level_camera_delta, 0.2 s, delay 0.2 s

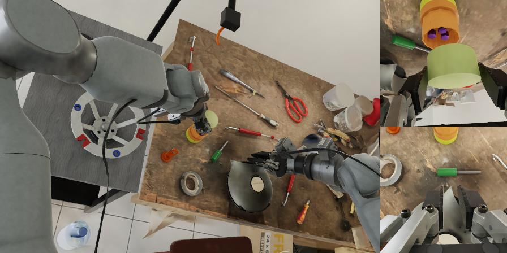R 590 784 270, -35 88 30, 66 1 75, 19. L 467 820 377, 69 71 13, -18 -1 98, 55. Camera 926, 42 84 35, 90 -44 0

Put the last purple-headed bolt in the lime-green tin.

R500500500 L506504493499501500459
